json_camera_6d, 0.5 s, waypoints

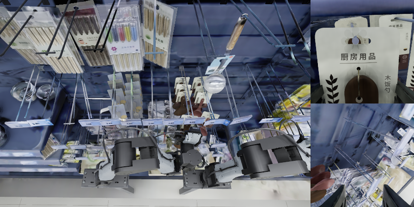R 514 172 776, -3 -25 97, 45 86 23, 40. L 143 95 797, 8 -86 51, 99 11 4, 70. Camera 1707, -1 -49 -87
{"right": {"position": [0.514, 0.172, 0.776], "rotation": [0.892, -0.444, -0.085, 0.451, 0.861, 0.234], "gripper": 0.040}, "left": {"position": [0.143, 0.095, 0.797], "rotation": [0.088, -0.499, -0.862, 0.993, 0.112, 0.037], "gripper": 0.070}}

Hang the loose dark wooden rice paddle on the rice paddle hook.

{"right": {"position": [0.514, 0.172, 0.776], "rotation": [0.892, -0.445, -0.086, 0.452, 0.861, 0.233], "gripper": 0.040}, "left": {"position": [0.138, 0.088, 0.805], "rotation": [0.092, -0.497, -0.863, 0.985, 0.173, 0.006], "gripper": 0.065}}
